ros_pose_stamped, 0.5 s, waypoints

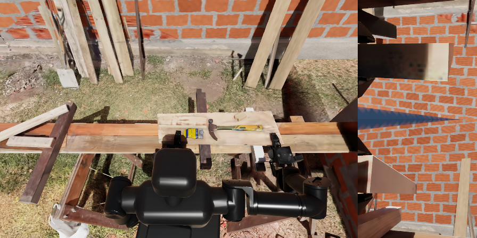R 416 -546 133, 99 12 11, 11 1 -99, 46. L 427 2 131, 99 -9 10, -10 0 100, 47. Camera -179 -38 1210, 55 3 -83, 2 -100 -2
right_pose: {position: {x: 0.4161, y: -0.5464, z: 0.1327}, orientation: {x: -0.499, y: 0.441, z: -0.496, w: 0.557}}
right_gripper: {position: 0.0460}
left_pose: {position: {x: 0.4267, y: 0.0016, z: 0.1310}, orientation: {x: 0.498, y: 0.450, z: 0.501, w: 0.546}}
left_gripper: {position: 0.0471}

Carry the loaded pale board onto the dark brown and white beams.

right_pose: {position: {x: 0.4201, y: -0.5839, z: 0.1264}, orientation: {x: -0.497, y: 0.433, z: -0.501, w: 0.560}}
right_gripper: {position: 0.0005}
left_pose: {position: {x: 0.4240, y: -0.0360, z: 0.1342}, orientation: {x: 0.493, y: 0.452, z: 0.511, w: 0.540}}
left_gripper: {position: 0.0047}
